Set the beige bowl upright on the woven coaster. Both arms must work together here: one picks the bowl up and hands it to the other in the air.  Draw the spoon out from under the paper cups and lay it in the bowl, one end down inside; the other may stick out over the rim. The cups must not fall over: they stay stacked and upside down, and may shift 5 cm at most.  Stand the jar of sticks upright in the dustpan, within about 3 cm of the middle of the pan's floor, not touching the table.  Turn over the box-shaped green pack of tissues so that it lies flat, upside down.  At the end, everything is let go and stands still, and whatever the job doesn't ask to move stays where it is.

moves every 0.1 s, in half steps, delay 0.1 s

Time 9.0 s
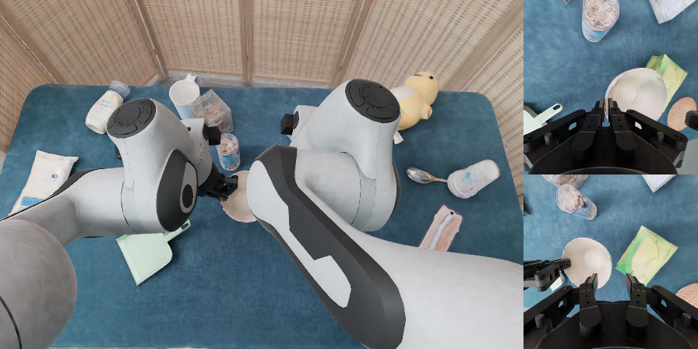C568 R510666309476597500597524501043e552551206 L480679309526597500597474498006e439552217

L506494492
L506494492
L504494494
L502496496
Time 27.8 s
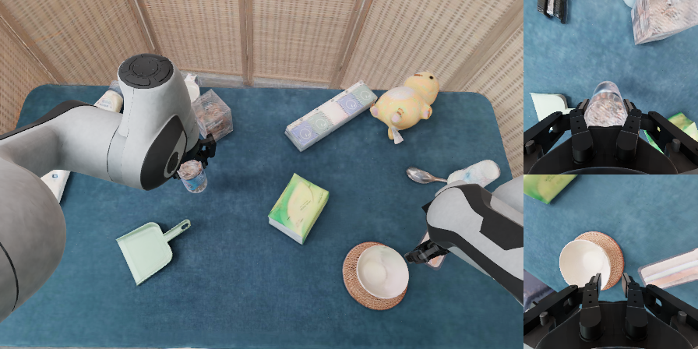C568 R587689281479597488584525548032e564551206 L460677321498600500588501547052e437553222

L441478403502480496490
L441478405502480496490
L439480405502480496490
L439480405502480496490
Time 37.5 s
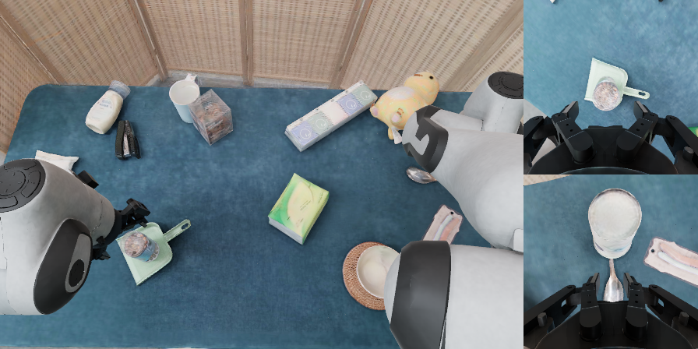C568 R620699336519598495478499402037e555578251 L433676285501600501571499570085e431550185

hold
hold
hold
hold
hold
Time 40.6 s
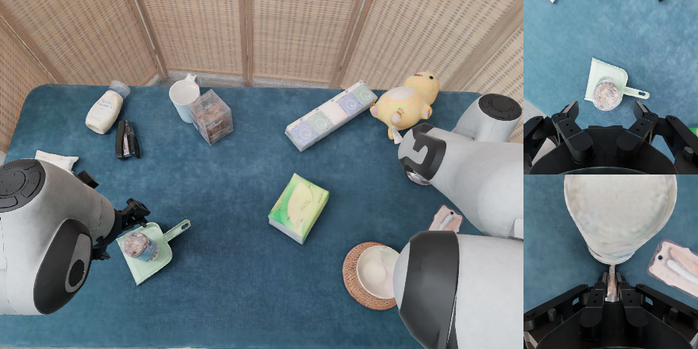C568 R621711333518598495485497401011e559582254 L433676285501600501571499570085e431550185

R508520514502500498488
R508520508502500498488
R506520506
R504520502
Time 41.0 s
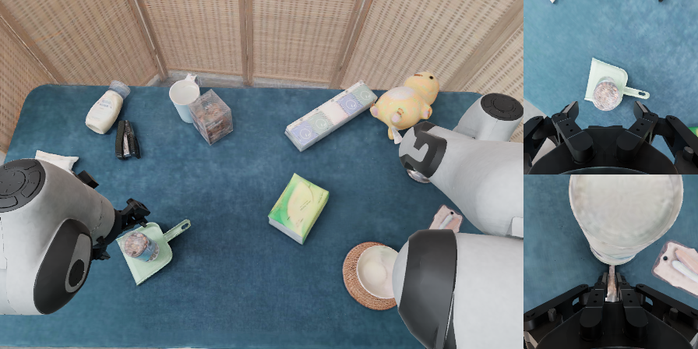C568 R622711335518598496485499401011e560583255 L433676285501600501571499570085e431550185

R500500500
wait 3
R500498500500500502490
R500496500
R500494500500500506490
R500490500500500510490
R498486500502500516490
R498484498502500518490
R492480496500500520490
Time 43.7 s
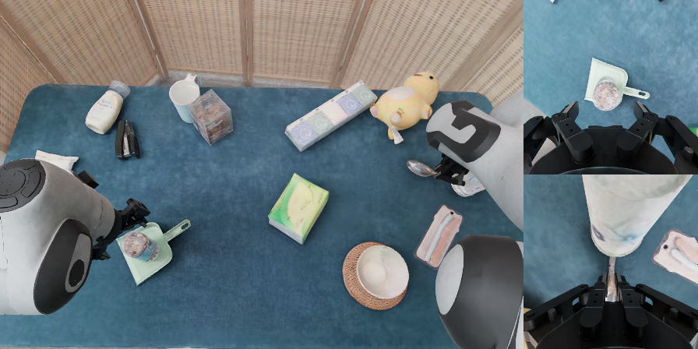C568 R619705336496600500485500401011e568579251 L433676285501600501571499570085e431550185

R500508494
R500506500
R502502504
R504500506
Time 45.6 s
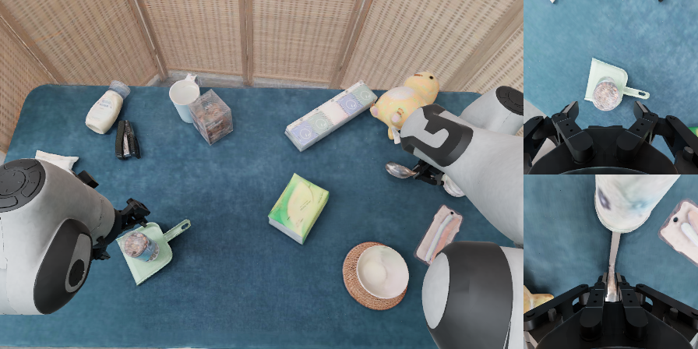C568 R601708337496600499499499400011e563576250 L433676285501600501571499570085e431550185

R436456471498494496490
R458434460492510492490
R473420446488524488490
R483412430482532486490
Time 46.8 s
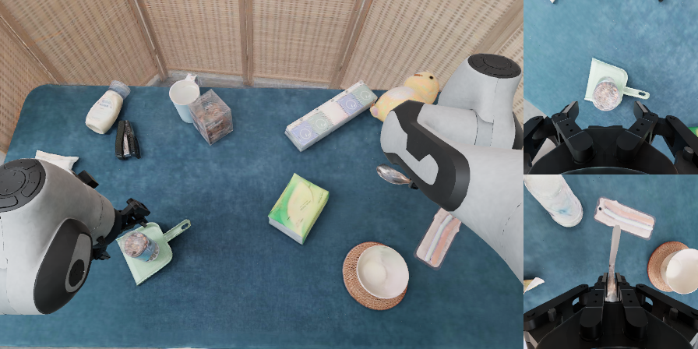C568 R589681319508598482468486406011e555560230 L433676285501600501571499570085e431550185

R479478388482538478490
R477486384482538476490
R477490382484538476490
R477490380484538474490
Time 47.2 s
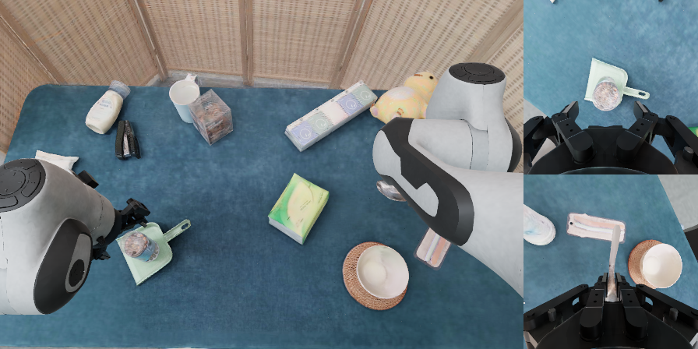C568 R585678307514595473451483415011e555556223 L433676285501600501571499570085e431550185

R477490382484538474490
R479490382486536472490
R479490384486536472490
R479490384488534470490
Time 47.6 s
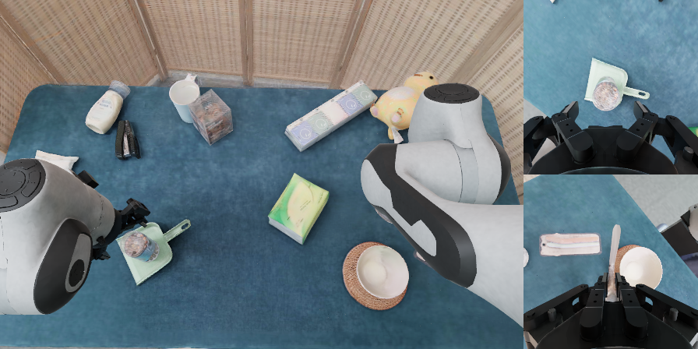C568 R581678291519591462433484427011e556553215 L433676285501600501571499570085e431550185

R479490384488534470490
R479498388488534468490
R479508392488534468490
R483524404490530468490
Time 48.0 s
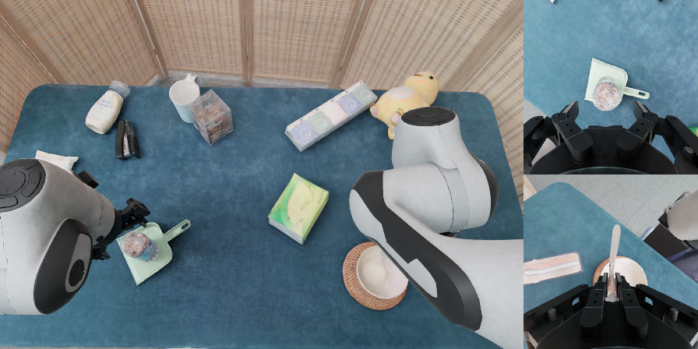C568 R578679278523586455422488438011e557552211 L433676285501600501571499570085e431550185

R489538412490526468490
R495550434492520474490
R501558454494514480490
R506548476498508484490
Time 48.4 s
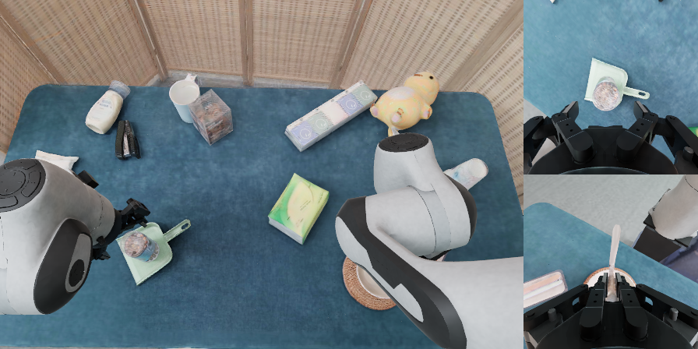C568 R575685266526582448414495449011e557552210 L433676285501600501571499570085e431550185

R508550488498504488490
R508546494498502490490
R506546494498502490490
R504542494498504492490
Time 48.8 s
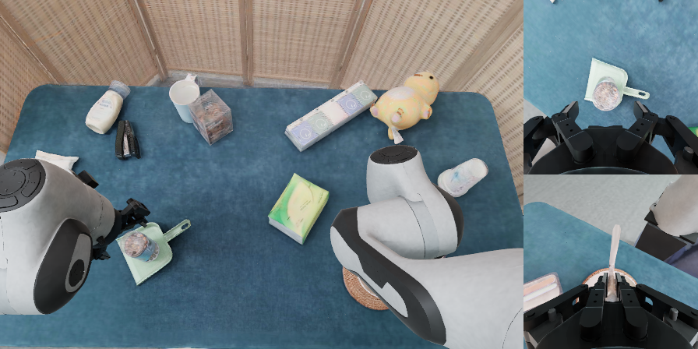C568 R575691266527581448414497449011e555553214 L433676285501600501571499570085e431550185

R504538494498504492490
R502534494498504494490
R500530492498506494490
R500530492498506494490
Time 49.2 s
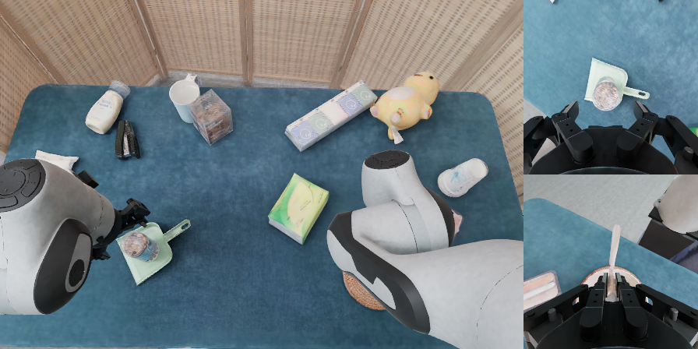C568 R576695266529581448414498448011e553554218 L433676285501600501571499571085e431550185

R498530492498506496490
R498524494500506496490
R498520494500506496490
R500514492500506496490
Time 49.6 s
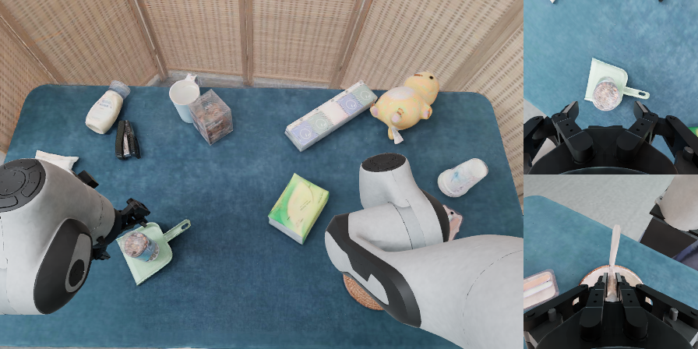C568 R576697266529581448414498448011e552555219 L433676285501600501571499571085e431550185

R500512492500506496490
R500512492500506496490
R500512492500506496490
R500510494498506496490
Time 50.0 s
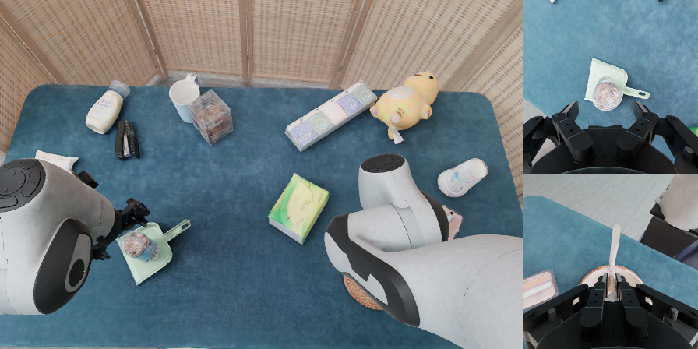C568 R576697265529580448414498449011e552555220 L433676285501600501571499571085e431550185

R500508496
R500504500
hold
hold
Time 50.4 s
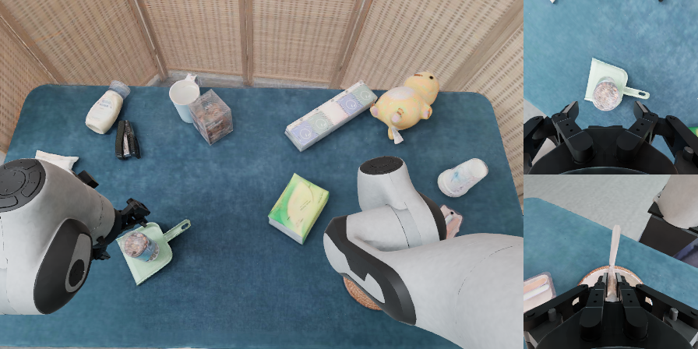C568 R576698265529580447413499451011e551555221 L433676285501600501571499571085e431550185

hold
R502500502500500500514 L526500514496498496494
R502500502500500500512 L552500527492496490494
R498472508500498500512 L578502539490494486490
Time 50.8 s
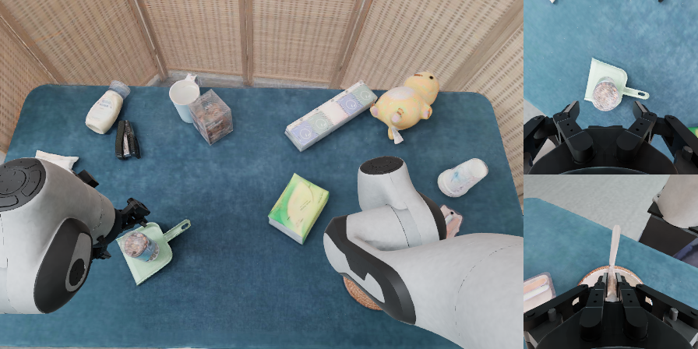C568 R576699264529580447413499451019e551556221 L434676286502600501570498571079e431549188

R494444514500498500505 L591504543486494484493
R488422520500498504500 L595504545482494482489
R484406520500500506500 L595504545482492482493
R474420526502500522500 L593502547482492482490
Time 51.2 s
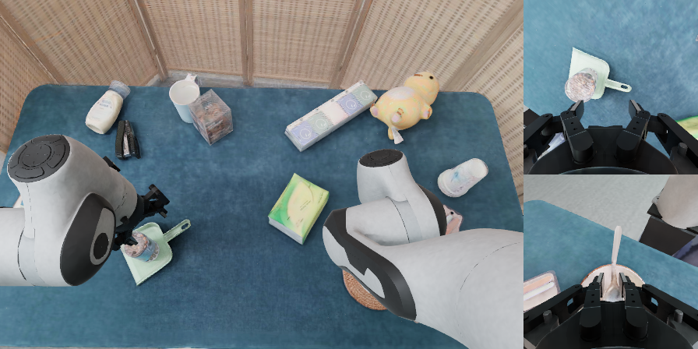C568 R575693268529580447413500451023e552555220 L447676293510599497568496574065e432549196

R464438528502500536500 L593502545482492482494
R458458531501498548500 L593502545480492482490
R460470534501496554500 L593500545480494482493
R462478538503494556500 L595500547482494482489
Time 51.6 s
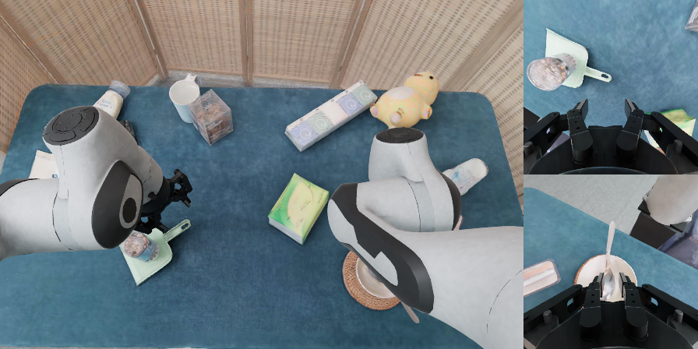C568 R568688274513585449413485453023e554554217 L460676299518598491564496577053e434550207

R462480540503494556500 L595500547482494482494
R462484542505494554500 L595498547482492482491
R461486544505494554500 L593498547482492480495
R459488544507492554500 L593496547482494480489
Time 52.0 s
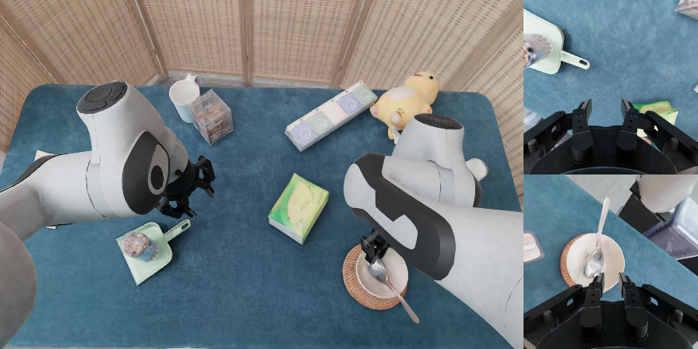C568 R563687280492588453419467452023e555555219 L472677305525596486561496579044e436551217

R457488545509492554500 L593496547482494482494
R457486545511492554500 L593496549482494482490
R457486547513492554500 L595496549482494482494
R457484547515492554500 L591504549482494480492
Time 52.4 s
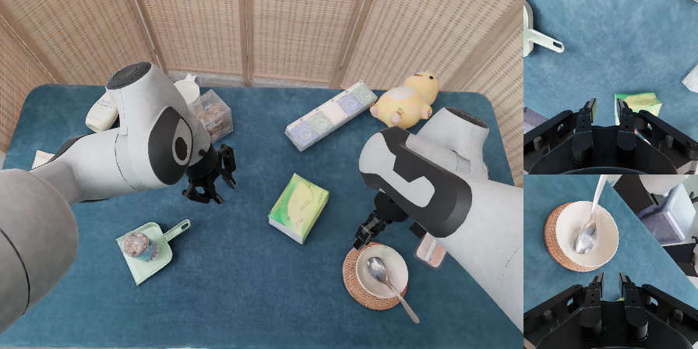C568 R556688288469585458429450450023e555557224 L484677312533592481558496581031e439555226

R457482547517492554500 L587512547482494480495
R461486544517494552500 L576524541482494482500
R468488540517494546500 L564532535484496484500
R474490532516494540500 L554532529486496486500
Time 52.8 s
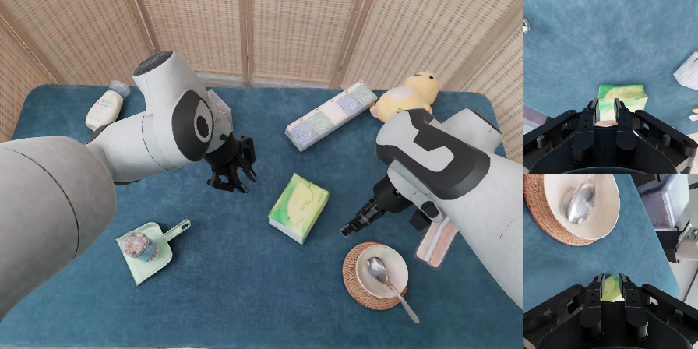C568 R549688295449578465443438446023e556560229 L496680318541588476555498584025e442560236

R478490526514492534500 L544526525488498488500
R482490520514492528500 L536518518490498488500
R484488516512492524500 L530510516492500490500
R488486512510494520500 L524506512494500490500
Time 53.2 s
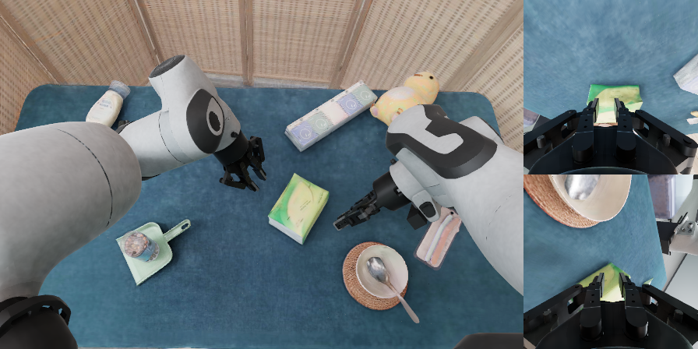C568 R546690299438572469452434442023e557563234 L501686321545585472553500585025e444565244

R490484508510494518500 L522502510494500490500
R490484508510494516500 L520500510494500490500
R490482508510494516500 L520500508496502490500
R490482508510494516500 L520500508496502490500
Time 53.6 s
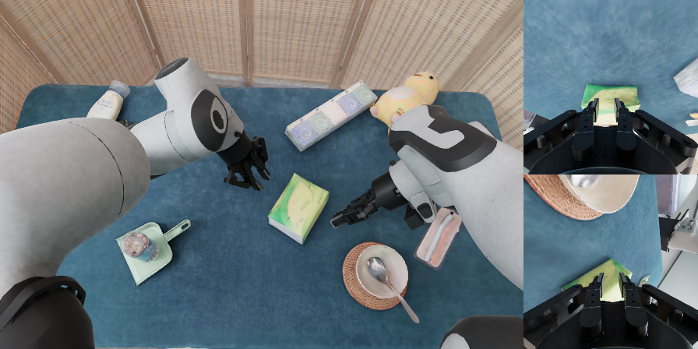C568 R545692300433569472456433440023e557564237 L503689322547583471552501586025e445568247

R494480506508494514500 L516496506496502492500
R496478502506494510500 L512492506498502492500
R498476500506494508500 L508488506498502492500
R498474500506494508500 L508484504498502492500
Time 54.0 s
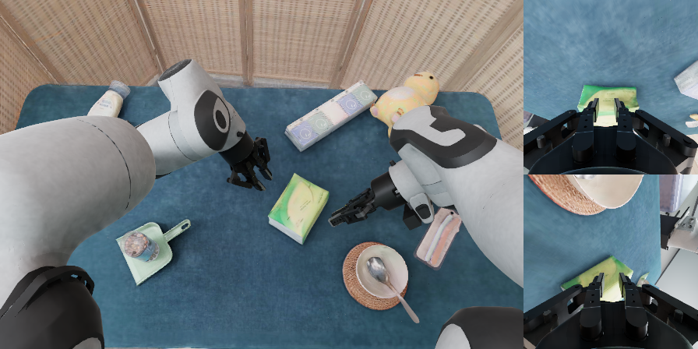C568 R544692301431567473458432439023e557565238 L505691322548583470551501586025e445569249

R498474500506494508500 L506484502500504494500
R498474500504494508500 L506484502500504494500
R500476500504496506500 L504486502500504494500
R500482498 L502490502
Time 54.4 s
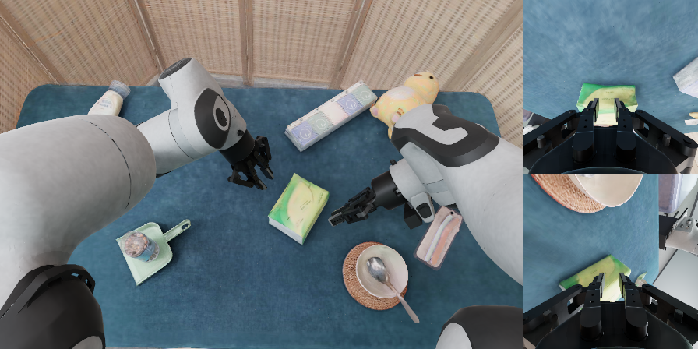C568 R544691301430566472460432438023e558565238 L505690323549582470552501586025e445569249

R500488498 L498494500
R500492496 L496498500
R500494496 L496500500
R500496494
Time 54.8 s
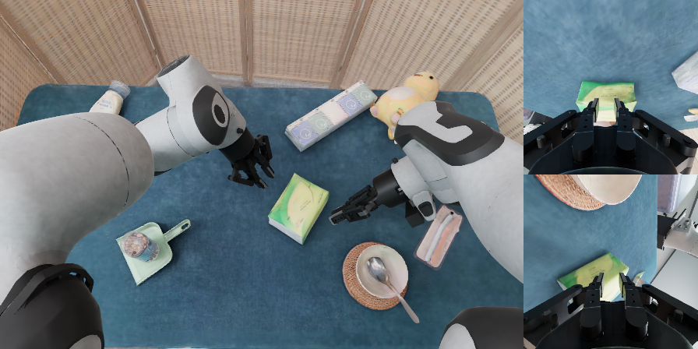C568 R544690302429565472462432437023e558565237 L506689323550581469553500585025e445569249

R500498494
R500500494
R500502494
R500502494
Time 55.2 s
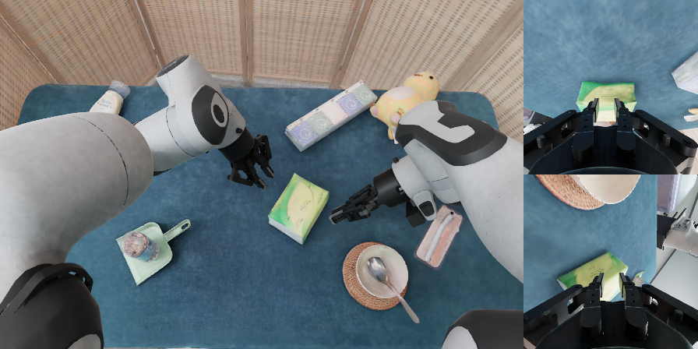C568 R544689302429565473462432437023e558565237 L505689323550581469553500585025e445569249

R500502496
hold
hold
hold
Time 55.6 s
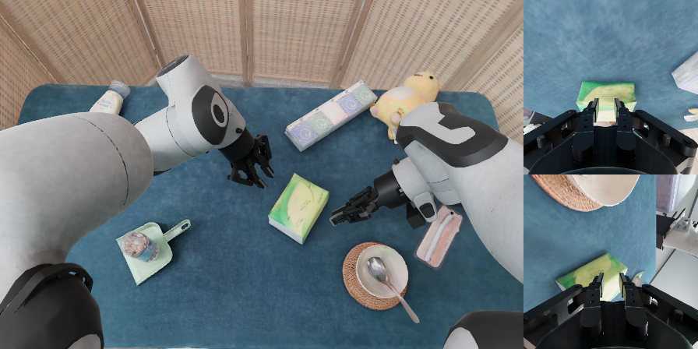C568 R544689301429565473462432437023e558565237 L505689323550581469553500585025e445570250

hold
R496528502 L504522496
R494554502500502498500 L510542494
R492576504 L516562492500502500500
R490594508500504498500 L520576494
R482586516 L526574496504504502500
R476570524 L530564496
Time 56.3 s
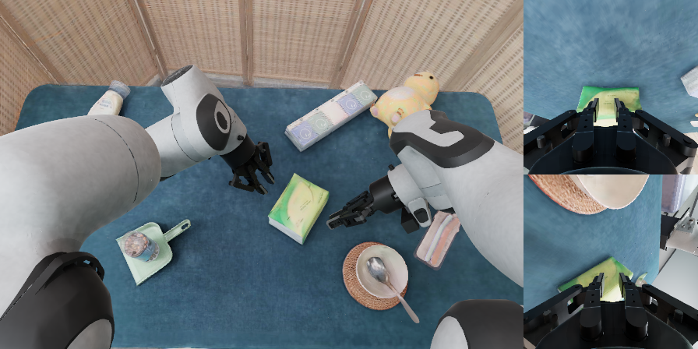C568 R542697300429565473461432438023e557567240 L506697320550580467554502584025e446572252

R470548532 L534542496
R466530542 L538522496
R463520546 L540510496
R463518548 L538504494
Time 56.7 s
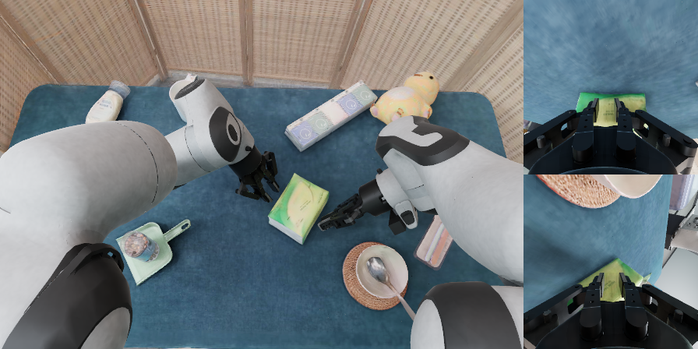C568 R538701302429565473461432438023e556569243 L511702318549580466555502583025e448575254

R474518540 L538504492
R484520532 L536506488
R486506526514510496500 L530506488
R486494524530516496500 L528504488
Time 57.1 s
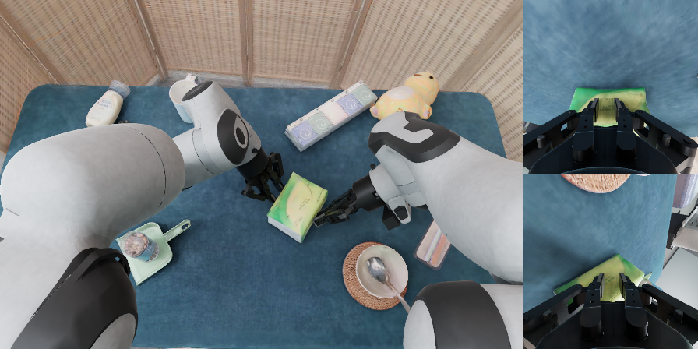C568 R536701304429566474461433437023e555569242 L513702318549581467556500583025e449575254

R484478520544520495500 L526494486508498488500
R480458512552520495500 L524482482514498474500
R476440506556518497500 L522468476520502462500
R472426502558516499500 L514454470525504456500
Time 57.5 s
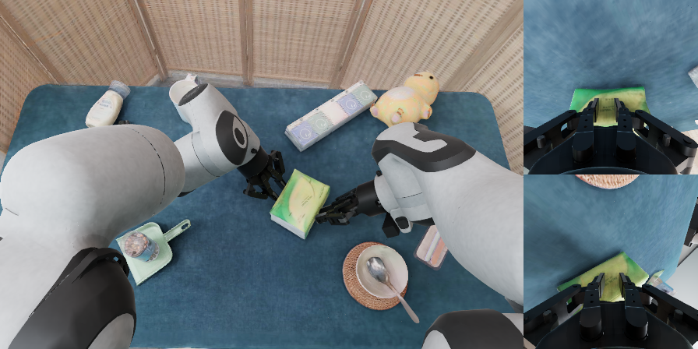C568 R538700306430572495453449428023e555563235 L515701320557577472554490584025e447574253

R468418500560512501500 L510442468527506454500
R468418500560510501500 L510436466527508456500
R470418500560506499500 L512432464528510458500
R474422498558504499500 L514430462526512458500
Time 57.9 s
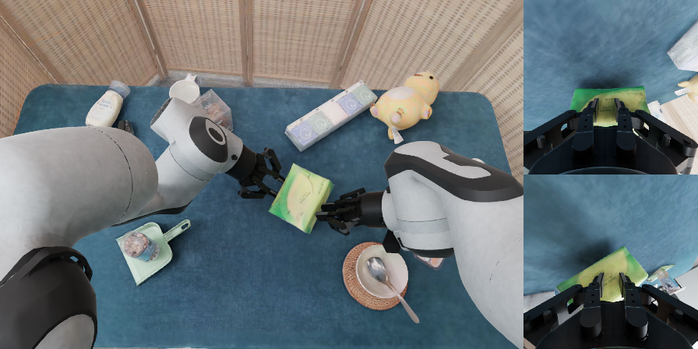C568 R536690306431569520448472420023e557556221 L514694320574565482550466580025e441571252

R476426500558502499500 L516430462527516456500
R476428500558502499500 L516430462527516456500
R476430502558498499500 L516432462527518456500
R476432502558496499500 L516432462529518456500
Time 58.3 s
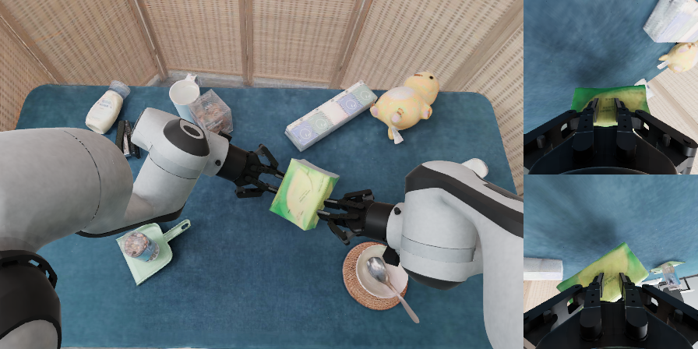C568 R536681305432561541446495416023e559552209 L514685320586550486544445571025e436569250

R478436504558494499500 L518434462528520458500
R480438506560494501500 L518436464528522458500
R482450508544494503500 L520448464524520466500
R482462508528494504500 L522460466520518472500
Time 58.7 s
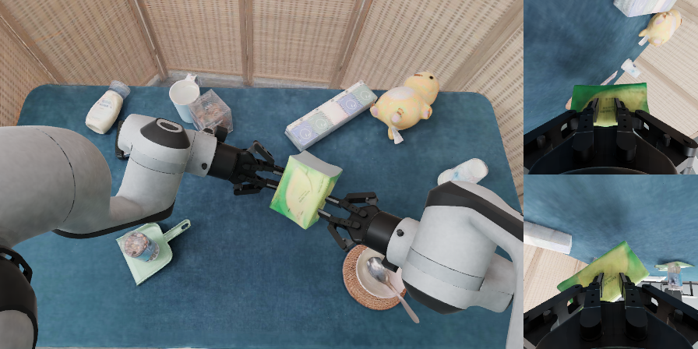C568 R535675304432550554447518417023e560550202 L513676319593534485536427558025e433568250

R484474512516496504500 L524470468516514478500
R484480512510496504500 L522474472514514480500
R482482512508496504500 L522482474510512484500
R482484512506496504500 L522490476506510488500
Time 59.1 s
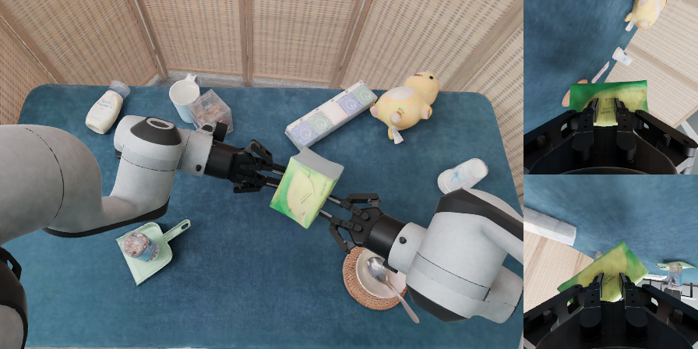C568 R535673304432548555448522417023e560550200 L513673318595527484532420551025e431568250

R482484512506498504500 L522496478502508492500
R482484512506498504500 L522498480500506494500
R482484512506498504500 L522498480498506496500
R480486512506498504500 L522500482498506496500
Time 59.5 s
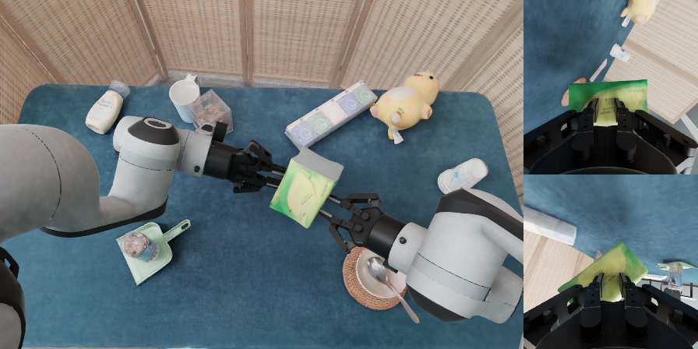C568 R535673304432548556448522417023e560550200 L513672317595525483530418548025e430569250

R480486512506498504500 L522500482498506496500
R480486512506496504500 L522500482498506496500
R480486510506496504500 L522500482498504496500
R478474512522494504500 L524490480508510486500
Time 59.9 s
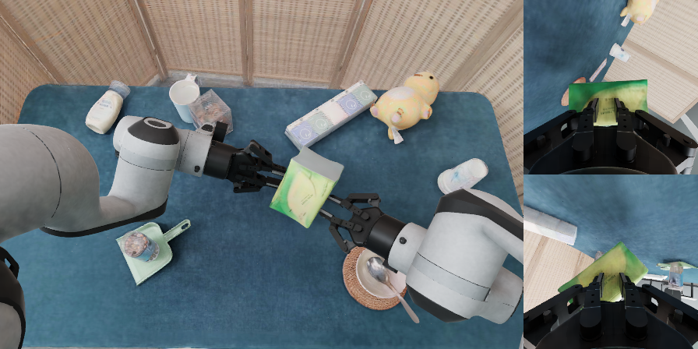C568 R535673304432548556448522418023e560550200 L513671317595525483530418548025e430569250

R476462514538490504500 L528478478516516476500
R474454514550486505500 L528470478524522468500
R476452512556484505500 L530470480528526464500
R474456512558482503500 L532474480530530464500
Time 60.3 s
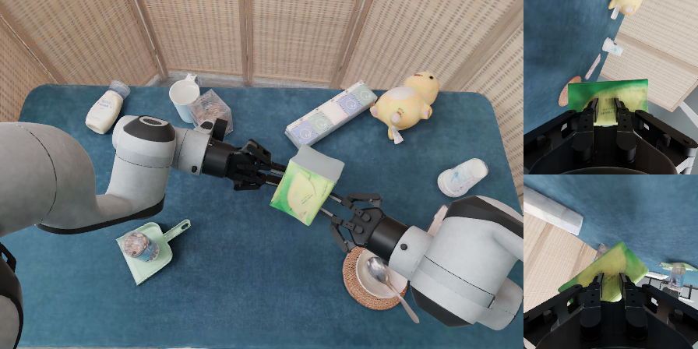C568 R535670305431539560451535420023e561550200 L513668317596518481524411538025e429570251

R474462510558482501500 L532480480532532466500
R474472512556480501500 L530486478534532468500
R474480514556478499500 L530492478534534470500
R474490516554474499500 L528498478536534472500
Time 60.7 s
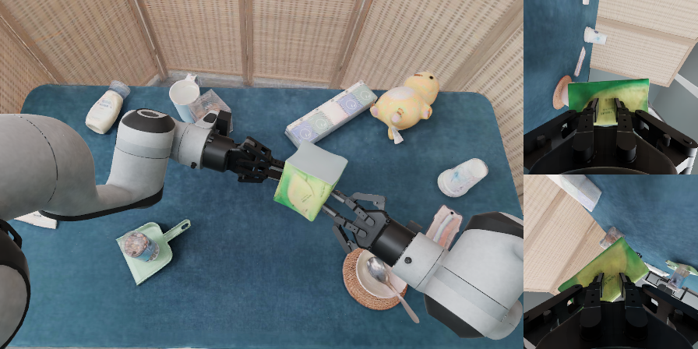C568 R535664304426520564457559432023e563550203 L514663318596505471510402517025e427575256

R474496518554472497500 L528502478538534474500
R474504520552468495500 L528510476538536474500
R474508520552466493500 L528514476538536476500
R476514520552464491500 L528520478540536478500
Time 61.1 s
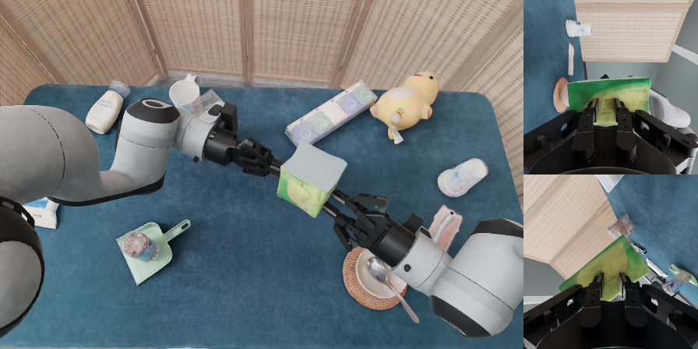C568 R535662304421507561465577446023e563553213 L514662317591500460498400497025e426581261

R476520520550462491500 L528524478540534478500
R476526518550460491500 L530530480542534481500
R476530516548460489500 L530534484542534483500
R476536514548458489500 L530540486544534485500
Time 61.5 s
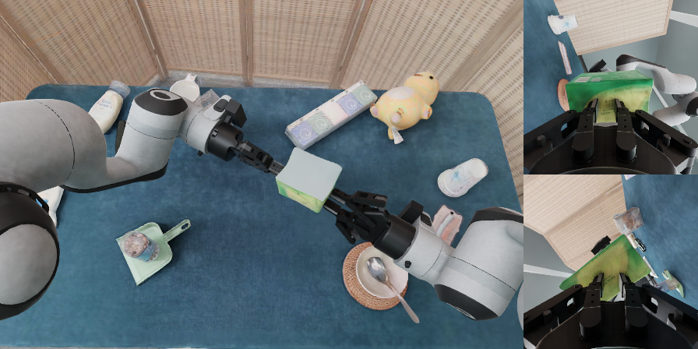C568 R535664305415500552476589460023e564557224 L514663317586500450488403479025e426586265

R478540512546458487500 L530544488546532485500
R478544510546458487500 L530548488546532487500
R478548508546456487500 L530550488546530487500
R478552508544456485500 L530552488546530489500
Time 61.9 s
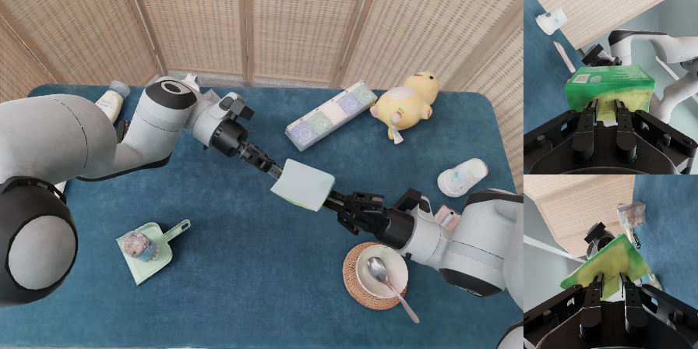C568 R535669306407499537491598481023e566564235 L513669317579508439475413457025e427592268

R478556508544456485500 L530554488546530491500
R478558510542456483500 L530556490548528493500
R478562510540456480500 L532560492550526493500
R478566510538458478500 L532562494552522493500
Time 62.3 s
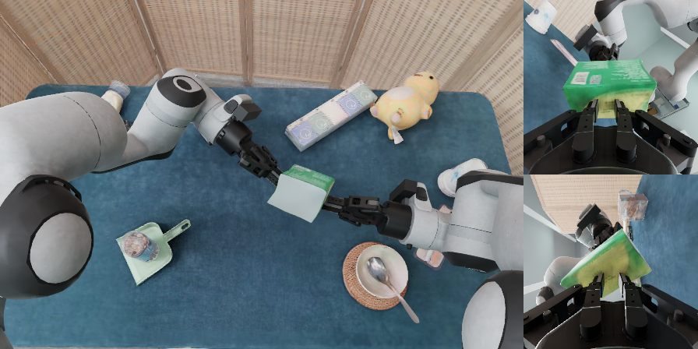C568 R536675305403503523503600499023e566569242 L513675317573517434466425443025e429594270

R478568510538458476500 L532564494552522495500
R476574512538458472500 L530566494552520497500
R474576512536458470500 L528568492554518497500
R474574512534460468500 L526566490554516499500
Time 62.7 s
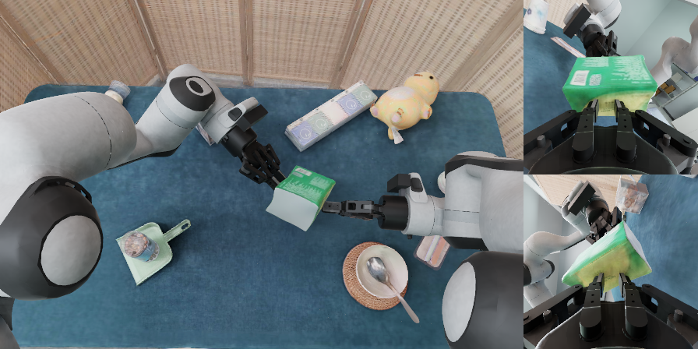C568 R537684305401515507517596522023e565574247 L514685318568533434456446428025e432594270

R474574512534462466500 L524566486554514499500
R474570512534462466500 L522562480556514501500
R474566510532462466500 L522556478556512503500
R474562510530464464500 L522552476556510503500
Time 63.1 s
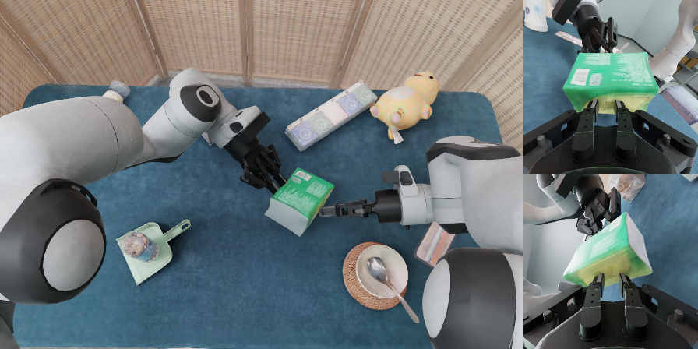C568 R537694306406534496529587541023e561575249 L514695319566547441451468419025e433592269

R474558510530466464500 L520548474558508503500
R472550508530468462500 L518542470558508503500
R472540508530470460500 L518534468556506503500
R474522508520478472500 L520518468540504502500
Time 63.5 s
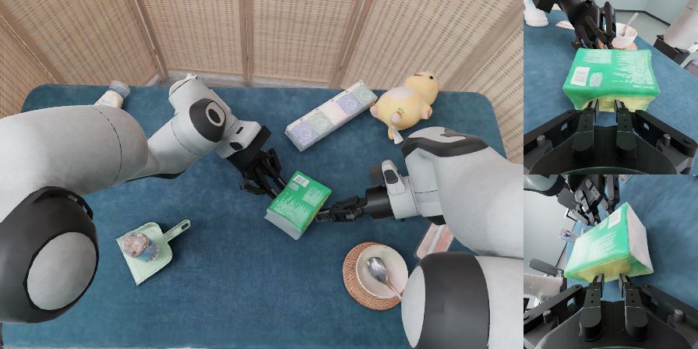C568 R537703306416553490538572557023e557575248 L514704320565562455448492415025e434587265

R474504506512486484500 L520504466522502502500
R498496492506494494500 L500494482510502502500
R522494478 L482494496
R534476474498500498514 L472476506498496502513
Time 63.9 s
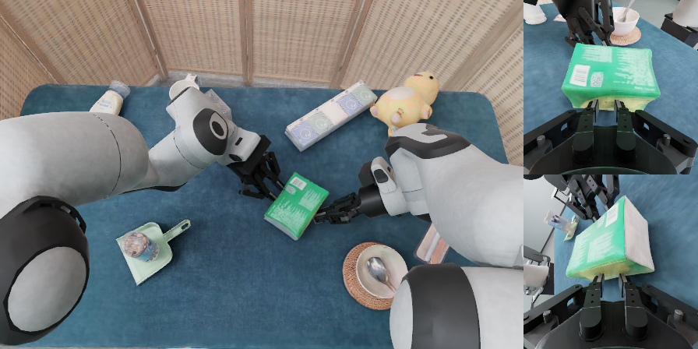C568 R537704305420559488540567562023e554572246 L513704320564566460448499415025e434583263

R540458472492504498514 L464456512494492506513
R538434474486508498527 L460432514490488508525
R532418476480512498519 L462414514486484512516
R528408476478514498531 L468406514484484514531
